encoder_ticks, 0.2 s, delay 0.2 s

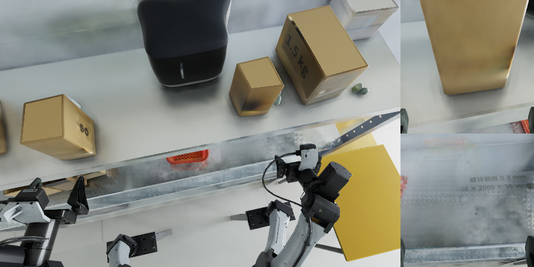R joints -42 39 64 -68 -33 -25, 188 -356 222, 82 -1 -57, -3 -100 -3, 98. L joints 40 63 123 -80 46 17, 196 315 453, 96 -14 -24, -16 -99 -3, 98. Camera 50 1 983, 35 -7 -93, -20 -98 0
1566,2492,2779,1277,1669,1767,98,2501,2770,3447,1138,2576,2242,98

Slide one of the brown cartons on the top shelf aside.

1566,2492,2779,1277,1669,1767,98,2138,2788,3486,1238,2197,2076,98
